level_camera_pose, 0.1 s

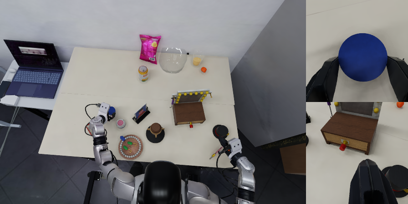R 351 827 164, -37 42 83, 91 0 41, 0. L -253 949 349, 24 71 67, 94 0 -34, 55. Camera 1001, 1 92 40, 100 -1 0
R588707291463542583591500541000 L437737337524571567594500466055

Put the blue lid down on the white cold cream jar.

L437737337525570566594500465015
